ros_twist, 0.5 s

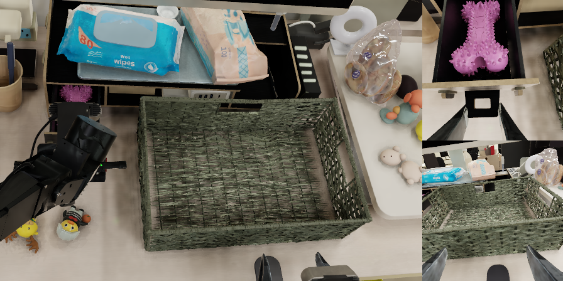R 246 -299 134, 99 2 -15, 0 -100 -10, 89. L 475 26 72, 66 -3 -75, -4 -100 0, 34. Camera 2 1 898, 51 -22 -83, -13 -98 18

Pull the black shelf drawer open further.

right_twist: {linear: {x: 0.000, y: 0.000, z: 0.000}, angular: {x: 0.00, y: 0.00, z: 0.00}}
right_gripper: {position: 0.089}
left_twist: {linear: {x: -0.022, y: -0.001, z: 0.002}, angular: {x: 0.00, y: 0.00, z: 0.00}}
left_gripper: {position: 0.000}
